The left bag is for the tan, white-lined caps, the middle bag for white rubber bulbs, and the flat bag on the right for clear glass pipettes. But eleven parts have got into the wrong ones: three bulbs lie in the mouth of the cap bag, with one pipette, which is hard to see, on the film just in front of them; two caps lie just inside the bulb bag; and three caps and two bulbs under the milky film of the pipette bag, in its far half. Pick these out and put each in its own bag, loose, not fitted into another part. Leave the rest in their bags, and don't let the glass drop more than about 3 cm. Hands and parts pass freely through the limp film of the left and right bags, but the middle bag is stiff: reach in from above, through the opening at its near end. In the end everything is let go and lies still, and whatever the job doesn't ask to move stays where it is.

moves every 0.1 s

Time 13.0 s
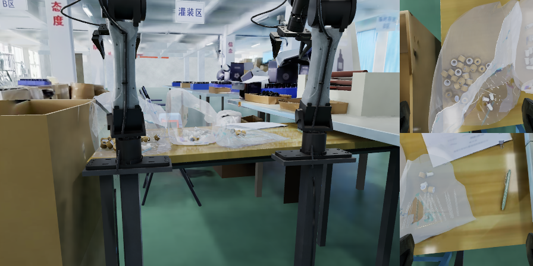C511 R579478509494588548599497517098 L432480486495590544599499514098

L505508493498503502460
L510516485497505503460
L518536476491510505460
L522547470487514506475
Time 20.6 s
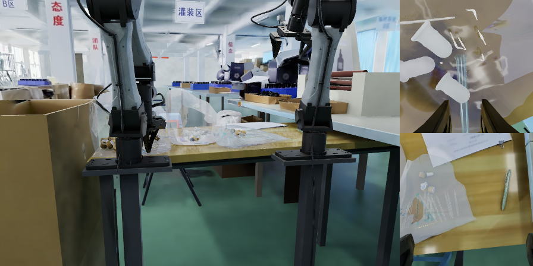C511 R579478509494588548599497517098 L455552459502600496594497465028

L500501505
L500500504
L500501503
L500500503
L500500503
L500500503
L500501503
L500500503
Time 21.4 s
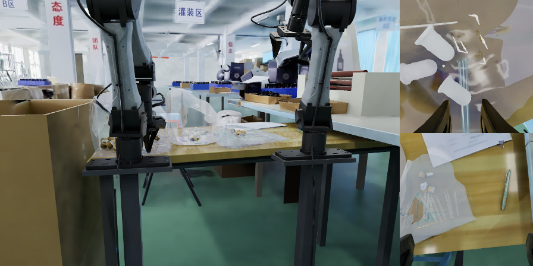C511 R579478509494588548599497517098 L455552459502600497594497466028

L500501502
hold
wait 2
L500500501500499500477
L500501501500499500477
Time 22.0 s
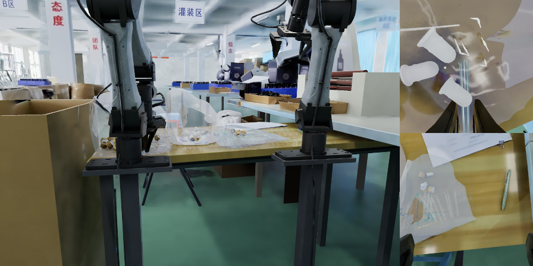C511 R579478509494588548599497517098 L455552460502600497594498466011

L500500501500499500489
hold
hold
hold
L500500501500500500505
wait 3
L502490504502500500500
L505479507504500500500
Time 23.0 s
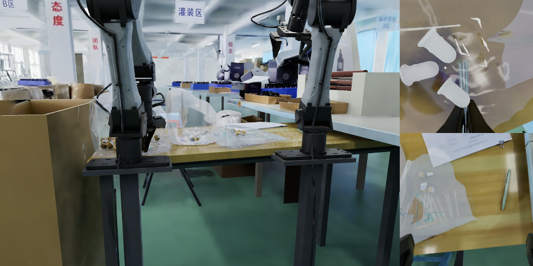C511 R579478509494588548599497517098 L455552460502600497594498467006

L510474505503500500500
L513471502503500500500
L519464496501498499500
L525455491499497498500
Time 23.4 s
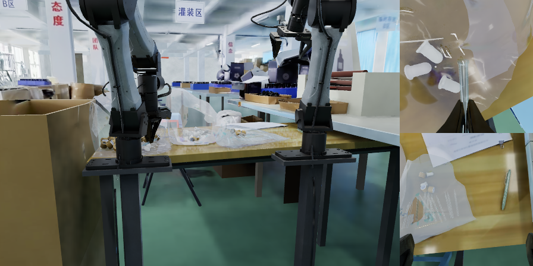C511 R579478509494588548599497517098 L460544462502600501593499464006

L544458501500492497500
L560467509499488496500
L573481516498484494500
L577488523499479493500
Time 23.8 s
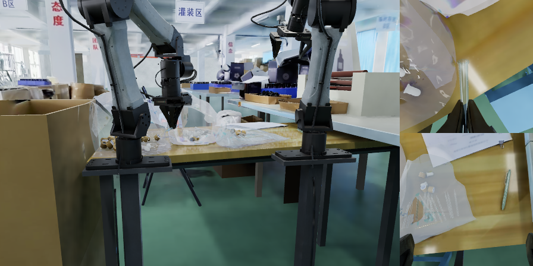C511 R579478509494588548599497517098 L480535465504600501594497467006

L580489530502476492500
L582488537505475491500
L582488542506475491500
L580490545506476491500
